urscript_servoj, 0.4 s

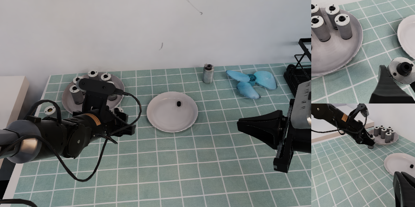R joints 6 84 -32 -78 -54 45, 300 -110 190, 46 83 -33, 87 -49 -2, 0. L joints -18 102 -49 0 -10 0, 424 148 78, 71 -26 -65, -34 -94 0, 30. Camera 18 36 566, 67 3 -74, -1 -100 -5
servoj([0.1072, 1.4712, -0.5613, -1.3648, -0.9511, 0.7887]) # right
rq_move(255) # right
servoj([-0.3133, 1.7805, -0.8582, -0.0023, -0.1717, -0.0045]) # left
rq_move(179) # left

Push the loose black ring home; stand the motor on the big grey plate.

servoj([0.3366, 1.7448, -0.8721, -1.3904, -0.9560, 0.8206]) # right
servoj([-0.5557, 1.6355, -0.7964, 0.0089, -0.1434, -0.0054]) # left
rq_move(219) # left
